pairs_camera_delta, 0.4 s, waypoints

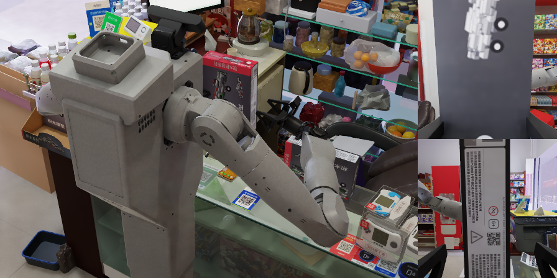R 198 -110 2026, -82 -53 21, 50 -49 71, 86. L 12 -180 2103, 82 2 -57, -50 50 -71, 53. Base. Head 0 55. Camera 1466, 0 -82 -58

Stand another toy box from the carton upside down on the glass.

R: position x=-25 y=-6 z=+8 rotation rx=-0.5 ry=+0.4 rz=+0.2 grip=+1 | L: grip=-40 | base forward=+0 left=+0 turn_left=+0.0
